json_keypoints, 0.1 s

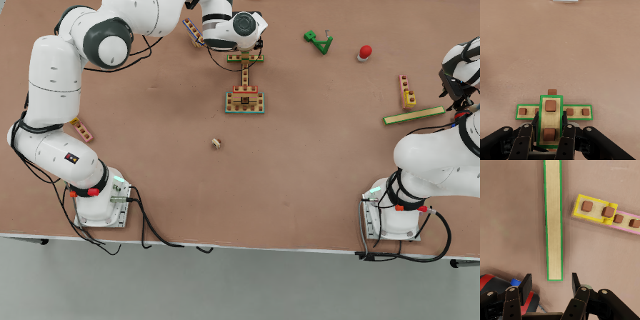R 368 -762 79, 0 0 -100, 97 25 0, 59. L 580 22 95, 49 0 -87, 4 -100 2, 32. Camera -307 -3 1138, 36 2 -93, 5 -100 -1
{"right": {"points": [367.9, -761.2, 199.0, 329.4, -771.7, 79.1, 406.2, -751.5, 78.9]}, "left": {"points": [521.2, 21.5, 199.5, 580.7, -4.1, 95.2, 578.9, 47.8, 94.3]}}

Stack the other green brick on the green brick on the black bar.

{"right": {"points": [367.6, -761.5, 199.0, 329.2, -772.0, 79.1, 406.0, -751.8, 79.0]}, "left": {"points": [521.2, 21.5, 196.3, 580.1, 11.7, 91.8, 579.4, 31.8, 91.4]}}
